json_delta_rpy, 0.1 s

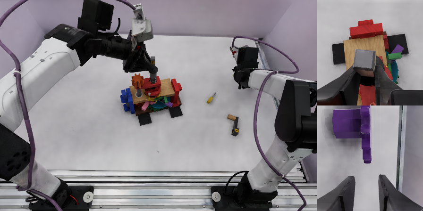R 451 -432 63, 52 -57 -63, 1 -74 68, 22. L 369 13 261, 11 -90 -41, -99 -11 -1, 14. Camera -2 3 704, 46 -3 -89, 0 -100 3

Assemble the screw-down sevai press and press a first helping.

{"left": {"position": {"x": 0.1, "y": -0.1, "z": 0.7}, "grip": 0.00}}
